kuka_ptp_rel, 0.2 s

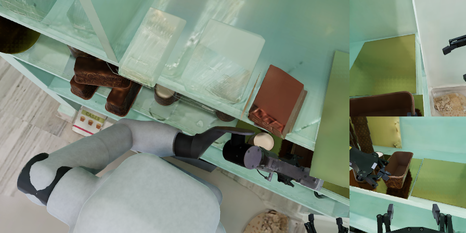R joints -46 1 63 -116 26 6 73, 217 -413 84, 91 33 -25, 34 -94 0, 70. L joints -36 -7 67 -92 -10 55 -17, 313 -303 66, 23 -77 -60, -97 -13 -21, 3. Camera 91 -7 929, 23 12 -97, 46 -89 0

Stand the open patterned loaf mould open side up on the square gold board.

R: GRIP(70.5)
L: PTP_REL {A1 -0.78, A2 0.66, A3 0.86, A4 -0.02, A5 -1.92, A6 -0.61, A7 1.44}
L: GRIP(31.3)
